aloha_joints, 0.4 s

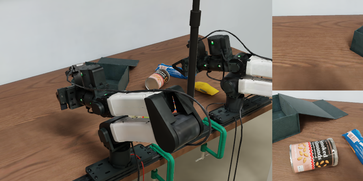R joints 19 7 3 -12 9 2, 231 -201 153, 95 15 -27, 16 -99 1, 91. L joints 5 28 4 9 3 3, 265 263 158, 96 3 -26, 2 -100 -3, 91. Camera -642 653 696, 71 -51 -49, -59 -81 0
[0.085, 0.486, 0.061, 0.152, 0.055, 0.046, 1.00, 0.334, 0.119, 0.059, -0.216, 0.155, 0.039, 1.00]

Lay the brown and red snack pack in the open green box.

[0.146, 0.899, 0.297, 0.217, 0.253, 0.197, 1.00, 0.713, 0.382, 0.238, -0.345, 0.623, 0.334, 1.00]
